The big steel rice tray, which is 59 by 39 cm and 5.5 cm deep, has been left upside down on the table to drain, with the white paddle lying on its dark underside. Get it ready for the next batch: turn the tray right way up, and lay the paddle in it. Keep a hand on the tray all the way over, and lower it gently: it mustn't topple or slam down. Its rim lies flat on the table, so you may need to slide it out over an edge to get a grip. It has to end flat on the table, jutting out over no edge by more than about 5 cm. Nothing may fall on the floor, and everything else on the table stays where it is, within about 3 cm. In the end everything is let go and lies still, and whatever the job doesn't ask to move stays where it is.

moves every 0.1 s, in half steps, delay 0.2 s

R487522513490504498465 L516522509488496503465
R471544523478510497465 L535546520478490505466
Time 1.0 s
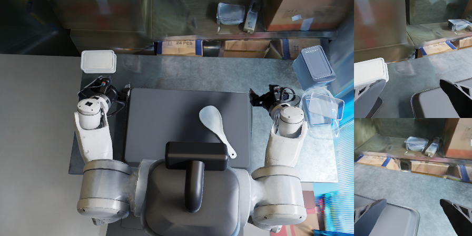C573 R589793369481560578597502522083e572754248 L443792377528557577595497468083e449755253

R467534526482508499478 L537536520482492503479
R467532528484506499500 L535538518482492505495
R469544527478510497500 L535548522476490507500
R465538528480508499500 L541540520480494503500
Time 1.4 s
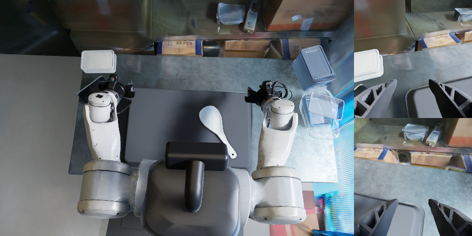C573 R585802373488571570599503515048e569755255 L448800381520569570597497475049e452755259

R467536528480508499500 L533542520480492505500
R469544529478510497500 L537552522474488505500
R465536528482506499500 L541540522478492503500
R467538528480508499500 L535542520480492505500
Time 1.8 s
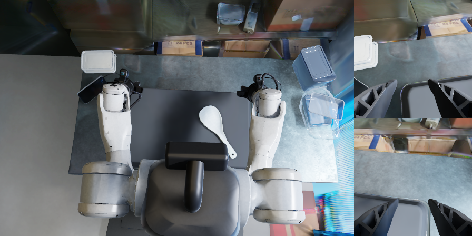C573 R578811378494581558600503507048e564754265 L456810385513580558598497483048e458755269

R473542525478510497500e457484570 L533548516478490505500e553482562
R467536528482508499500e455480568 L539542518478492503500e553478562
R481518517490504500500 L523524511488496501500
R489516513492504500500 L514520507490496502500
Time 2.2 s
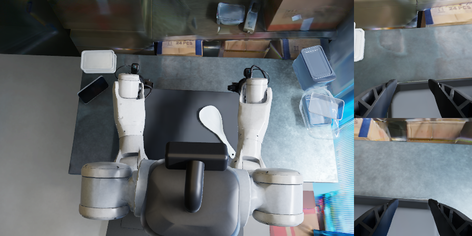C573 R572819383498589546600502501048e558752277 L463818389507588547599498489048e467752280

R488520511490504498500 L514524505488494503500
R485518513490504498500 L521518511490496500500
R488514511492504498500 L514516507492498502500
R490512508494504500500e477484529 L510516504492498502500
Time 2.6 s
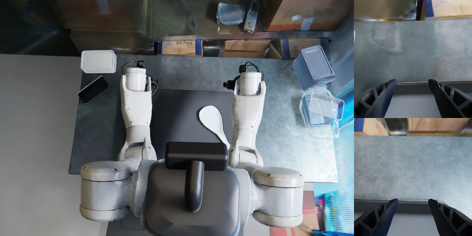C573 R570823385500591540600501498048e554750284 L466822391504591541600499492048e471749287

R490510506494502500500e479484527 L512512503492498500500e521484525
R488508509494502502500 L508512504494498500500e521484523
R494508508494502500500 L514510507496498500500
R494510506496504500500 L510512506494496500500
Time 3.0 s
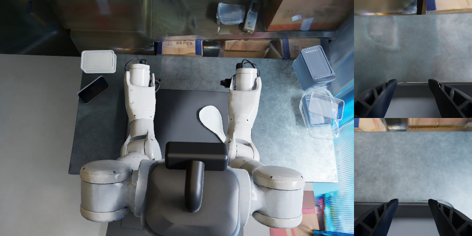C573 R568825386501593536600501497048e551747289 L468825391503593537600500494048e474746292

R494506504 L508506506
R496502502 L504500502
hold
hold
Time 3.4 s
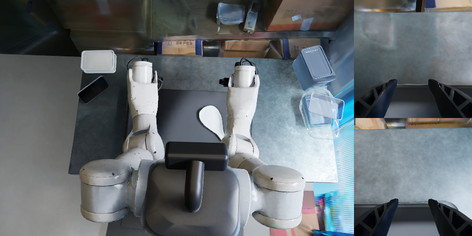C573 R567826387501594534600500495048e552745292 L469826392502594534600500495048e474744295

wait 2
R504524506502484494500 L496524504504516506500
R510548510505470488500 L490548508507530512500
R516560503503464484500 L484564503505536516500
R512560503503464484500 L488562505505536516500
R508538492502478490500 L492536496502520508500
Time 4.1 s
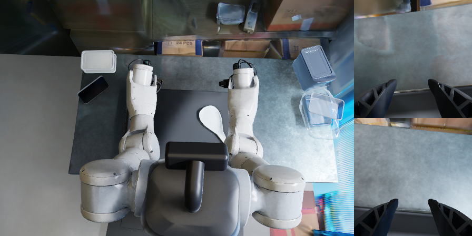C573 R569834389501592538599494511048e555745293 L468834394502593538597507479048e471745296

R503518476498494496500 L495518478500506502500
R500506466 L497506468
R498504456 L496504456
R498504450 L498506448
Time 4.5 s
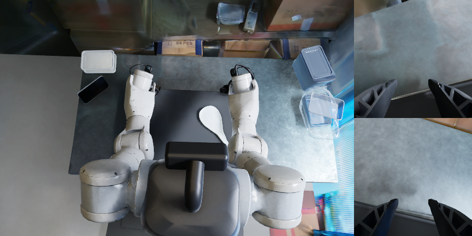C573 R570838387502592539597489520048e558746291 L467837392502591541595511470048e468746294

R498506450 L498508452
R498506462 L498506466
R499506470 L499502472
R499506472e483508477 L499502474e513506477
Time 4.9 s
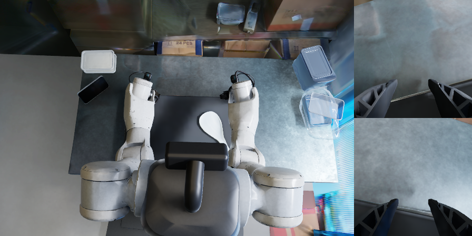C573 R570838379502592540597489520048e556750282 L466838384502592540595511470048e469751285

R499506472e481506479 L499504476e515504479
R497506474 L501504480
R499506476 L499504482
R499508476 L499504480
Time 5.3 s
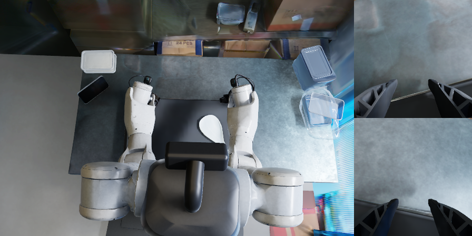C573 R569837376502592540597489520048e554752278 L466838380502592540595511470048e470752281

R499508476 L499504480
R499508480 L499504482
R499506486 L499504488
R500506490 L500504494
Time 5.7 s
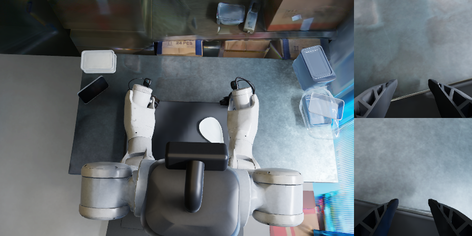C573 R569838373502592540597489520048e554753276 L466838378502592540595511470048e471753278

R500506492 L500504496
R498506492 L500504496
R498506492 L500504496
R500504492 L500504496
R500504494
R500502496
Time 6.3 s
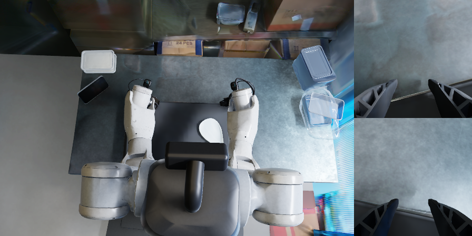C573 R569838372502592539597489520048e554753275 L466838377502592540595511470048e471753277

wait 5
R500466502502496502500 L490468504504500498500
R500432506504494504500 L478436507508500496500
R501410488510490506500 L456412504516500495500
R498406466512486507500 L444406497520500493500
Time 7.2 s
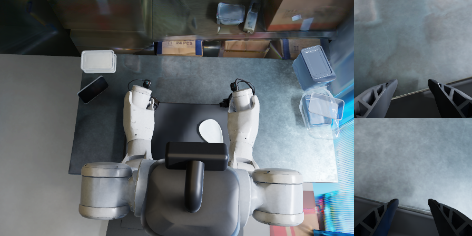C573 R568833370499592538597492523048e556754270 L465833376504591540595509470048e469754274

R499438442510486504500 L441430479518500493500
R499460440508488504500e492504424 L443450475518498493500e495504444
R493472434506488506500e481500427 L446462468518500493500e501502446
R498476462506494504500 L465472482512500495500
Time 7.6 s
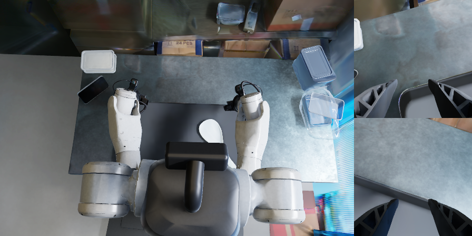C573 R567821360491590543595495532048e559755257 L454820372509586551595508471048e464756264

R500482460506496502500 L463474480510498498500
R494480448508492504500 L459466476516500493500
R493484430506492504500 L442464465516500493500
R498486458504496502500e482490457 L461474480510500498500
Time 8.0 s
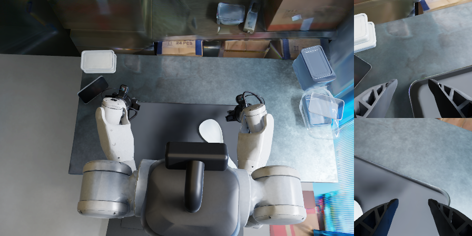C573 R566817349486588545593496536048e556754246 L446815366513580558596505471048e463756255

R496488458504496502500e476488461 L463472482512500497500
R494488448506494504500 L459466476516500493500
R495492430504494504500 L440466463516498495500
R498492458 L465474480510500498500
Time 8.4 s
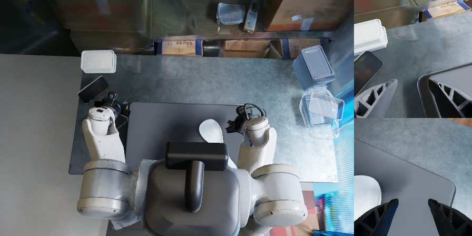C573 R565816337482587546591497540048e554752235 L438810360516575565596504472048e461755248

R496494458504496502500 L463474478510500498500
R492492446506494504500 L457466474516500493500
R493496428504496504500 L440466463516498493500
R498494456 L465476480510500498500
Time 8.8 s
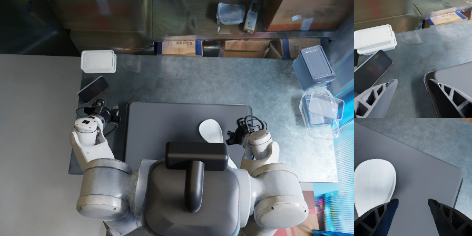C573 R563816326478585547590499544048e551747224 L430805354519568571596502472048e459754242

R498494458504498500500 L463474480510500498500
R494490448506494502500 L459466474516502493500
R493496434504494504500 L444468467514500495500
R498496456 L465480478508500498500
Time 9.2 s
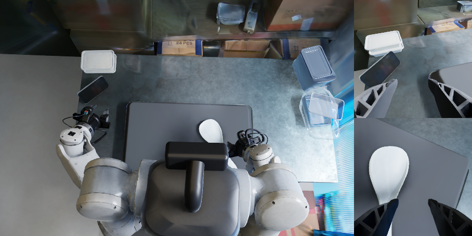C573 R562815314475584548589499546048e549741214 L421799349522561577596500472048e457752238

R498496466e509472468 L484490493
R497492472504498500500e511474469 L498496500
R495494470502494500500 L498496502
R497494478 L498496502
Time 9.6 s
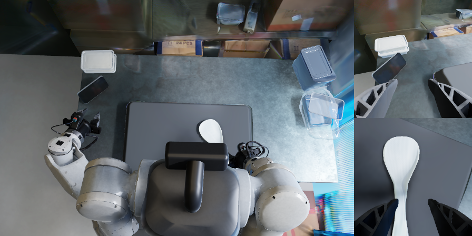C573 R561816305474583548588500548048e548735207 L417797346523558578596500472048e455752236

R499494486504498502500 L500496502
R500494490 L500496504
R500494492 L500496502
R500494492 L500496502
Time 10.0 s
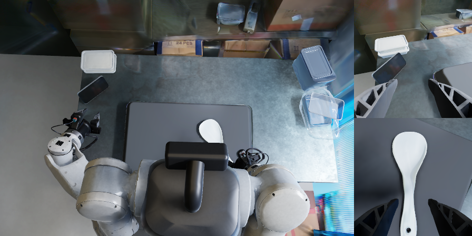C573 R560815300472583548587501550048e549731203 L417797346523558578596500472048e455752236

R500494494504498500500e511488487
R500494494e513488487
R498496498
R498494506
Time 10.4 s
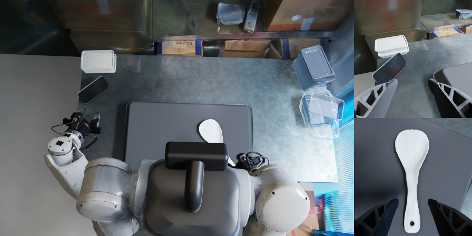C573 R560815297472583548587501550048e549729201 L417797346523558578596500472048e455752236

R500494510
R500494510
R500494510
R500494510
R500496508
R500496506
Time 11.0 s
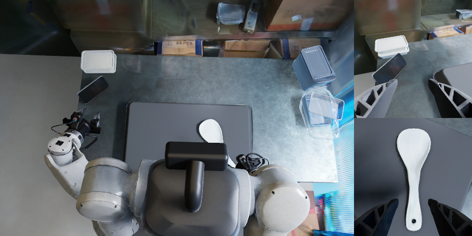C573 R560815296471583549586500550048e550728200 L417797346523558578596500472048e455752236

hold
hold
hold
hold
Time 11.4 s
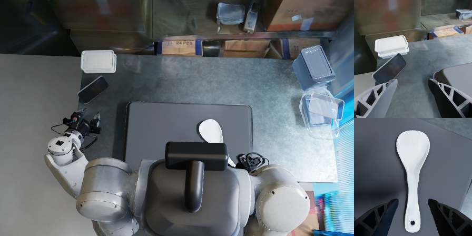C573 R560815297471582549586500550048e550729201 L417797346523558578596500472048e455752236

R492520510
R487536521
R485540521
R493524512
R494520508
R494520510
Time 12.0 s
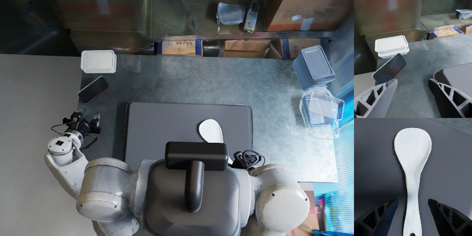C573 R557821301471582550587500550048e550732204 L417797346523558578596500472048e455752236

R492520510
R494516508
R494516506
R496514506
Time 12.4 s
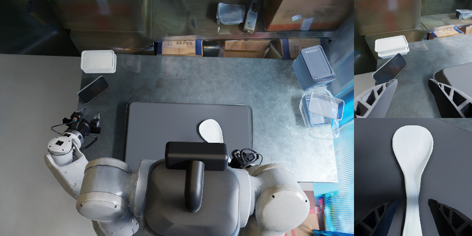C573 R556824303471582550587500550048e550734206 L417797346523558578596500472048e455752236

R496514506500502500500
R496514504
R494510502
R496506500
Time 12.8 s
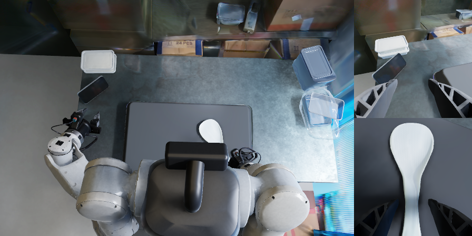C573 R556826304472582550587500549048e550736208 L417797346523558578596500472048e455752236

Re508500500
Re510500498
R500502496
R500502494
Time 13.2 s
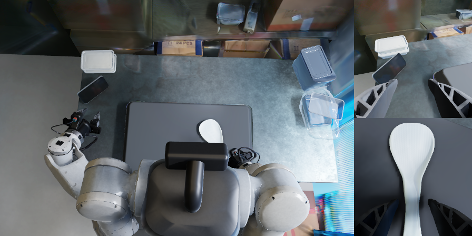C573 R556827305472582550587499549048e550736208 L417797346523558578596500472048e455752236

R500502496
hold
hold
hold
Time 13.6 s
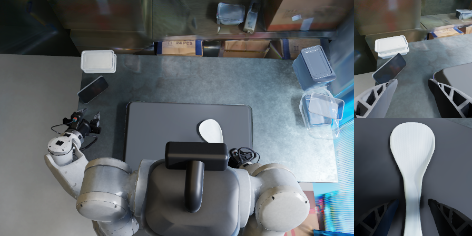C573 R555827305472582550587500549048e551736208 L417797346523558578596500472048e455752236

hold
R500500500500500500460
R500500500500500500460
R500500500500500500467
R500500500500500500477
R500500500500500500477
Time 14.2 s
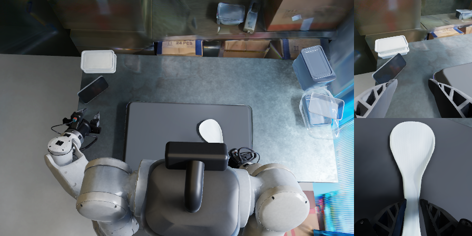C573 R556827305472582550587500549023e551736208 L417797346523558578596500472048e455752236

R500500500500500500477
R508474500
R518450501
R544448506502504500490
R562462507502508500490
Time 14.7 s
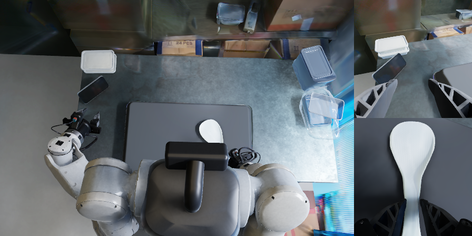C573 R557823304471582549587501549023e552735207 L417797346523558578596500472048e455752236

R560476505500508498490
R562486509500508498490
R571494513502510500490
R579498510502512498490
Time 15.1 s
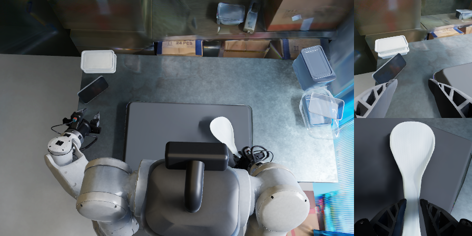C573 R568817305474582551589501545023e555735206 L417797346523558578596500472048e455752236

R576500508500512498490
R577498510500510500490
R577498510502510500490
R578500508502512498490
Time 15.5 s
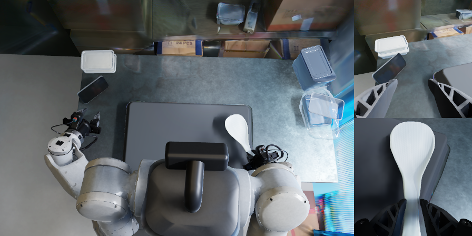C573 R583817306478582553593501537023e559738209 L417797346523558578596500472048e455752236

R576500508500512498490
R575498511500510500490
R575506511502510500490
R574518509502510498490
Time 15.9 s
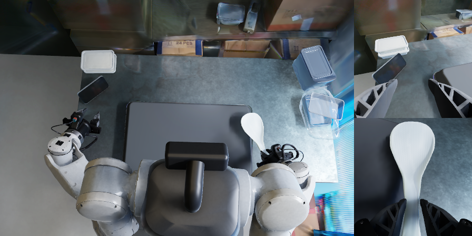C573 R598818308482582554595501530023e565741213 L417797346523558578596500472048e455752236

R570522507500510500490
R558534507500508500490
R550548508
R538554504502504500490
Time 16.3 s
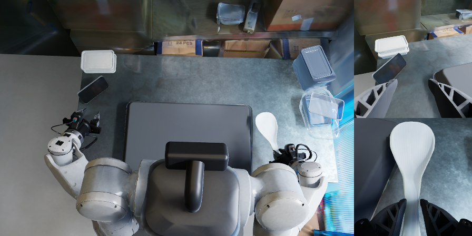C573 R612823309486582555597500524023e570744218 L417797346523558578596500472048e455752236

R524532505
R512528503
R512530505
R510532504
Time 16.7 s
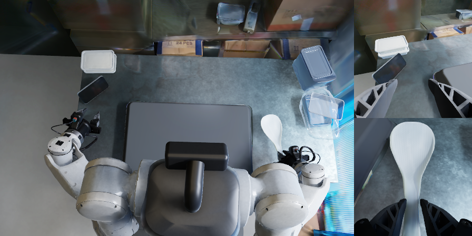C573 R617831309487582556597500522023e574746223 L417797346523558578596500472048e455752236

R508526504
R506520504
R504516504
R504512504
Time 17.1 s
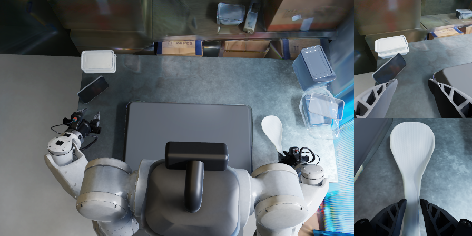C573 R619837309487582556598500522023e576747226 L417797346523558578596500472048e455752236

R504512504
R504512504
R504512504
R504506504
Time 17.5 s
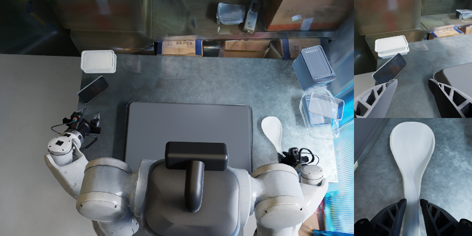C573 R619840309487582556598500522023e576747228 L417797346523558578596500472048e455752236

hold
hold
hold
hold
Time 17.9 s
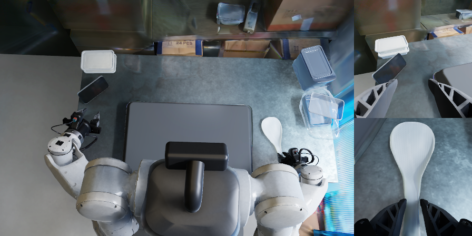C573 R620841309487582556598500522023e577748229 L417797346523558578596500472048e455752236

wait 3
R500500500500500500525
R500500500500500500525
R500500500500500500521
hold
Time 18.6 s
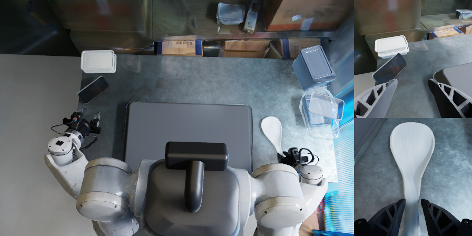C573 R620840309487582556597500522044e577748229 L417797346523558578596500472048e455752236

hold
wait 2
R497468484504494496500
R495438470510488494500
R488426451518482489500
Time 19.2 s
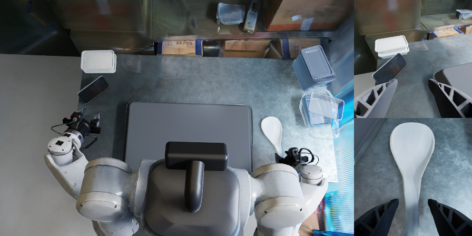C573 R620838309487581557597498524047e576746226 L417797346523558578596500472048e455752236

R479426441521476487500
R471448435521474485500
R467468437521474485500
R461488440521476487535
